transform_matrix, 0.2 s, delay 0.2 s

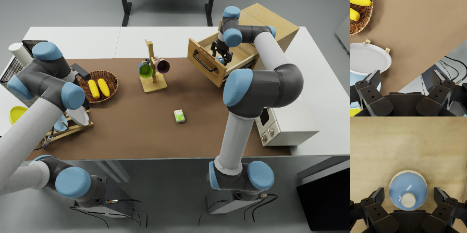R 666 -315 234, -1 0 -100, -83 -56 1, 83. L 328 384 309, 0 0 -100, -66 -75 0, 85. Camera -193 -9 1022, 52 -3 -85, -4 -100 1
right matrix: 0.555 -0.832 -0.014 0.666 -0.832 -0.555 0.002 -0.315 -0.009 0.010 -1.000 0.234; gripper: 0.083
left matrix: 0.749 -0.662 -0.004 0.328 -0.662 -0.749 0.001 0.384 -0.003 0.002 -1.000 0.309; gripper: 0.085

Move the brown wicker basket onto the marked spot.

right matrix: 0.555 -0.832 -0.008 0.667 -0.832 -0.555 0.002 -0.315 -0.006 0.006 -1.000 0.269
